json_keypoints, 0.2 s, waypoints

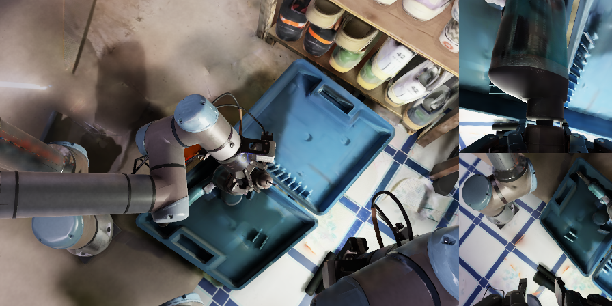R 340 -271 442, -19 0 -98, 71 69 -14, 37. L 427 -21 206, 15 -55 -82, 98 18 5, 43. Camera 232 -101 1129, 20 20 -96, 70 -71 0
{"right": {"points": [362.5, -271.2, 560.2, 319.4, -290.1, 446.3, 359.8, -251.1, 438.6]}, "left": {"points": [409.6, 45.6, 304.2, 457.8, -15.1, 207.4, 396.3, -26.2, 204.0]}}

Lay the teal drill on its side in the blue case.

{"right": {"points": [362.4, -271.2, 560.1, 319.3, -290.0, 446.2, 359.7, -251.1, 438.5]}, "left": {"points": [408.0, -52.3, 262.1, 437.6, -87.5, 150.7, 415.9, -90.5, 148.1]}}
